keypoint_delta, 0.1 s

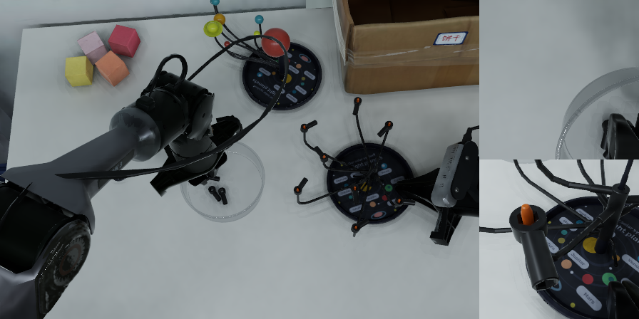R 144 868 332, -79 52 33, 38 0 92, 0. L -142 847 360, -2 100 4, 76 -1 65, 10. Camera 884, -10 91 41, 99 11 0

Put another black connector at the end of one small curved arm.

R501503498502504498502504498 L467448486501497511518500520
